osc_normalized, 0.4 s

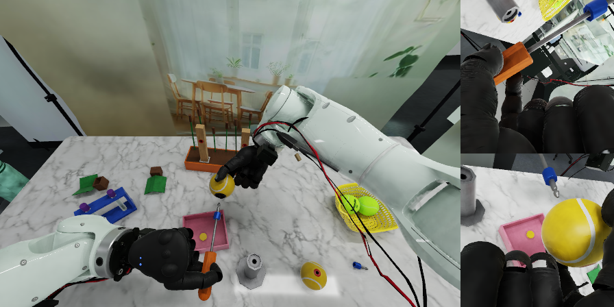R 417 5 207, -61 79 -6, -8 1 100, 60, tips -14 -103 204, -9 -179 195, -10 -130 105, 7 -131 92, 23 -123 99. L 257 30 191, 1 -67 -75, -2 -75 67, 18, tips -18 129 205, -27 162 189, -21 130 100, -12 126 85, 11 123 92. Camera 170 -11 611, 68 0 -74, 0 -100 0

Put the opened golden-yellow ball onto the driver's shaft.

[0.001, -0.005, 0.000, -0.007, -0.003, 0.001, 0.65, 0.000, 0.000, 0.000, 0.000, 0.000, 0.000, 0.000, 0.000, 0.000, 0.000, 0.000, 0.000, 0.000, 0.000, 0.000, 0.040, -0.005, 0.001, 0.000, 0.000, 0.000, 1.00, 0.000, 0.000, 0.000, 0.000, 0.000, 0.000, 0.000, 0.000, 0.000, 0.000, 0.000, 0.000, 0.000, 0.000, 0.000]
